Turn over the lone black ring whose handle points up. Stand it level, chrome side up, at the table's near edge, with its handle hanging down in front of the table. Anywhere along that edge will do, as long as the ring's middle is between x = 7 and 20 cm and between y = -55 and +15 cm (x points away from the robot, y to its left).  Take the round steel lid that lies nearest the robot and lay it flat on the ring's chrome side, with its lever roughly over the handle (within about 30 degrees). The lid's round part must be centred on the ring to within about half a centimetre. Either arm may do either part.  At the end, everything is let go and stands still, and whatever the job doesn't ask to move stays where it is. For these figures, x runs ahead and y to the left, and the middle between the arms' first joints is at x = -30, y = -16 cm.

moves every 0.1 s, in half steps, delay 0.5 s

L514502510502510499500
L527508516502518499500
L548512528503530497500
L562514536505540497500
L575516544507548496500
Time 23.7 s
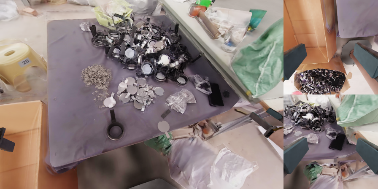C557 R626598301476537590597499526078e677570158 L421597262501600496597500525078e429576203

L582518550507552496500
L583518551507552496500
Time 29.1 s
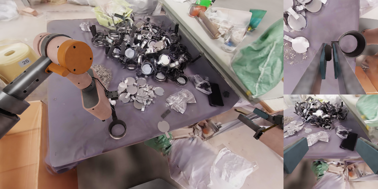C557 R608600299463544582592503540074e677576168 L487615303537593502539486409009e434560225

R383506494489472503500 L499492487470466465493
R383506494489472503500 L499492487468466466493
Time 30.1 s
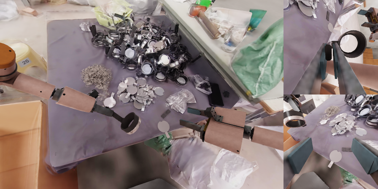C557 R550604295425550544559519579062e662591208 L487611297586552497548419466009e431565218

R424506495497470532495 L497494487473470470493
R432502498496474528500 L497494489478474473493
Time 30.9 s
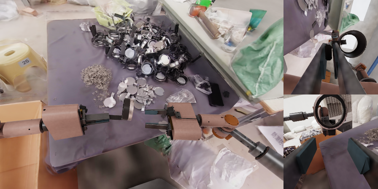C557 R517606292400507501502526597050e645591230 L486608292596512526507402519009e437582196

hold
hold
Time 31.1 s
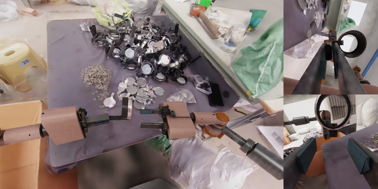C557 R513607292400502496497526597050e639590233 L486608292595508530501403523009e438583193

R484500504500500500492
R466500509499500502492
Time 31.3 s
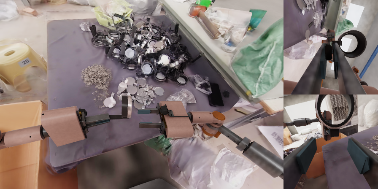C557 R512607292400501494494525597050e637590234 L486607291595507532499403525009e438584191

R455498506499500502490
R451498503500500500491
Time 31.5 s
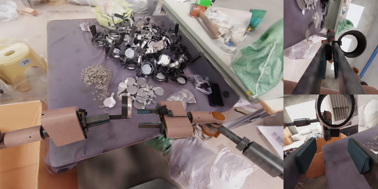C557 R512606292400500494494525597050e637590234 L486607291595507532499403525009e438584191

R458498501500500500493
R469498498500500500495
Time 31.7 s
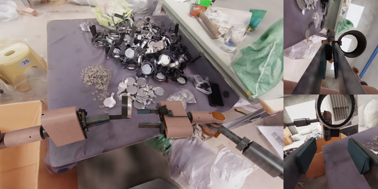C557 R511606292400500494494525597048e636589235 L486607291595507532499403525009e438584191

R482498497
R490500499
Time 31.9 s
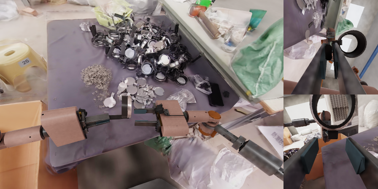C557 R507606293400500494494526597041e632589236 L486607291595507532499403525009e438584191

R496500501500500500468
R498500499500500500468
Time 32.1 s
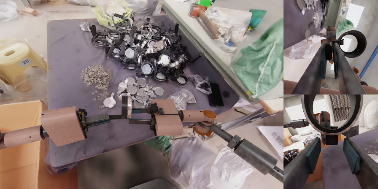C557 R503606294400499494494526596035e628588237 L486607291595507532499403525009e438584191

R500500500500500500481
R500500500500500500482
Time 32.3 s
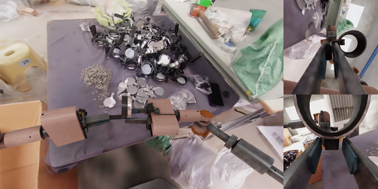C557 R500606293400499494494526596032e626587237 L486607291595507532499403525009e438584191

R500500500500500500482
hold
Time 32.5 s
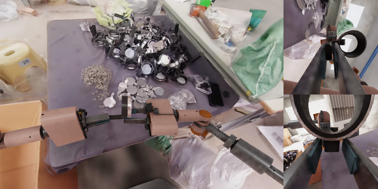C557 R499606293400499494494526596026e625587237 L486607291595507532499403525009e438584191

hold
hold
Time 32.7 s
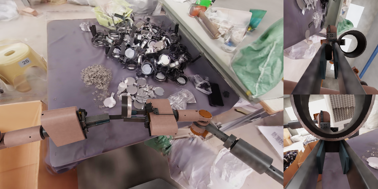C557 R499606293400499494494526596019e625587237 L486607291595507532499403525009e438584191

hold
L500500500500500500525
L500500500500500500525
L500500500500500500510
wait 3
L478500498500500500507
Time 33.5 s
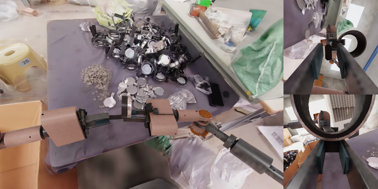C557 R499606293400499494494526596019e625587237 L486607291595507532498403525028e438584191

L457500496500500500507
R503504497496504493490 L426502491498500499516
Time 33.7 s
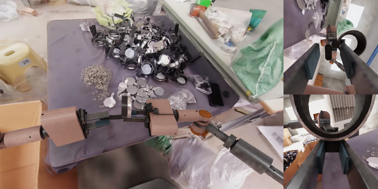C557 R499606293400499494494526596019e625587237 L486607291595507532498403525033e438584191

R506508493492508485490 L403498489500500500515
R514512487491514474490 L400496478500498500518
R519516485487518465490 L407494468498498499514
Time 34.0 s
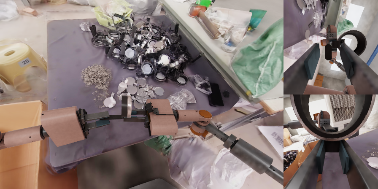C557 R499606293400499494494526596019e625587237 L486607291595506532498403525036e437584191

R522516479487520459490 L428496467500500500510
R521516477486516461490 L446498472499500502508
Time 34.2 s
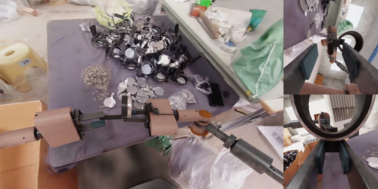C557 R499606294400500495495527596019e626587237 L480608290595507532498403525045e434583191

R516510486495512472490e536492527 L471498486
R518510488497514468490 L485500494
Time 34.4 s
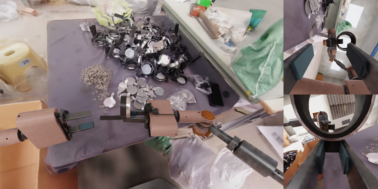C557 R499607293400507499501532595019e630589235 L470607289595506532498403525060e429581192

R524516482485522458490 L488498492
R525514484486522454490 L491498495
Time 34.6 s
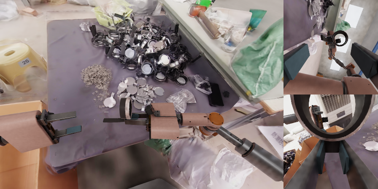C557 R501609291402521505513539591019e637589235 L461607285595506532498403525071e424580190

R523510486484522454490
R522512481481522455490
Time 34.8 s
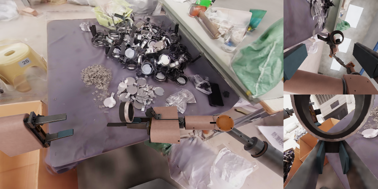C557 R503610289406534509524542588019e642589238 L457606283594507532499403525076e421579189

R520510481481522455490
R521512479481522455490
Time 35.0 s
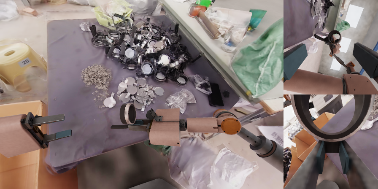C557 R506613287413548513536543583019e643589239 L456606283595507532499403525076e421579189

R518510480480524455490
R520512481480524455490
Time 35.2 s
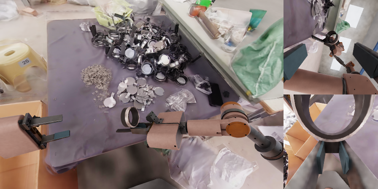C557 R510616285427567516554540574019e636588239 L455606282594507532499403525076e420579188

R519512478480522455490e419452544
R521516479478522454490e422446547
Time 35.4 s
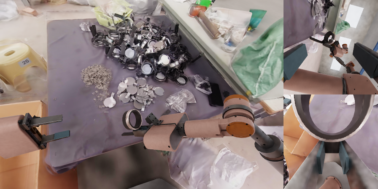C557 R512617283438576517563537568019e630587240 L455606282594507532499403525076e420579188

R522518481480522455490
R512548487486516469490
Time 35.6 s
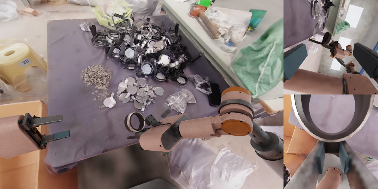C557 R515619281453587515575530559019e621585242 L455606282594507532499403525076e420579188

R504578495492508483490
R504576499496504491490e498496508
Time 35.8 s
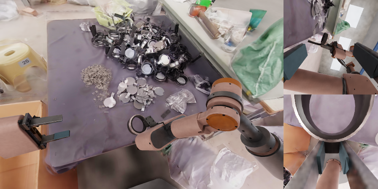C557 R517621279470595512585521549019e611580245 L455606282594507532499403525076e420579188

R502560501e507498512
R503538505
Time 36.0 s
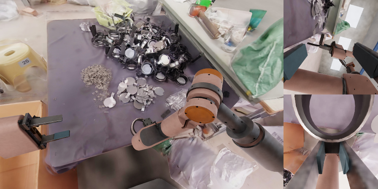C557 R520623277488599505591509540019e604575249 L455606282594507532499403525076e420579188

R501522502
R500510500
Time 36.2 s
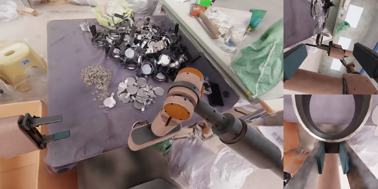C557 R520628276497600501594503535019e599572249 L455606282594507532499403525076e420579188

hold
hold
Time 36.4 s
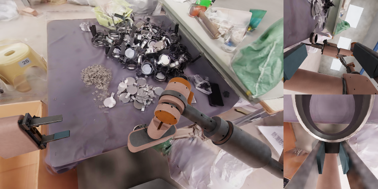C557 R521636275500600500594500534019e599572250 L455606282594507532499403525076e420579188

hold
R499502504
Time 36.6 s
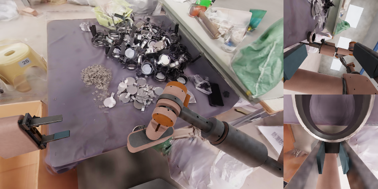C557 R521639276500600500594500534019e599572250 L455606282594507532499403525076e420579188

R498506506
R500510506498502501490
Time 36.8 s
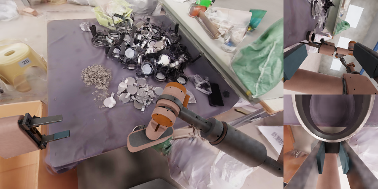C557 R521640276500600500594500533019e599572250 L455606282594507532499403525076e420579188

R500510508
R498510508e503492519
R499506504e504490522
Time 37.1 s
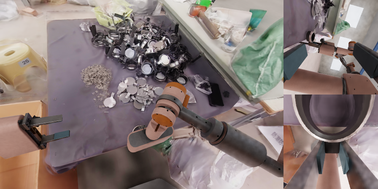C557 R521640276500600500594500533019e599572250 L455606282594507532499403525076e420579188

R501504502
R501506502
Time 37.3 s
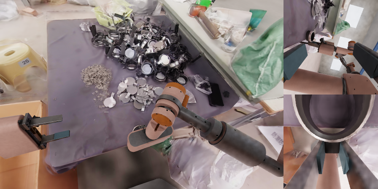C557 R521641277500600500594500533019e599572250 L455606282594507532499403525076e420579188

R500508500
R500500500
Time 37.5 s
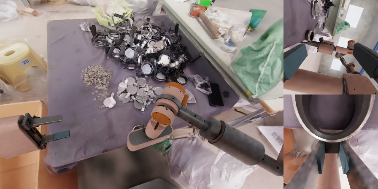C557 R521642277499600499594501533019e599571251 L455606282594507532499403525076e420579188

R500500500
hold
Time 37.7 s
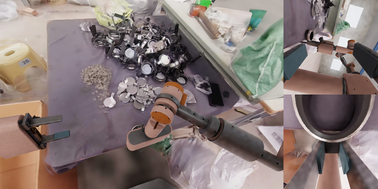C557 R520642278499600499594501533019e599570253 L455606282594507532499403525076e420579188

R500500500
R502498499
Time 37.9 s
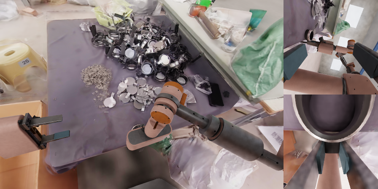C557 R520643278499600499594501533020e599570253 L455606282594507532499403525076e420579188

R502498499
hold
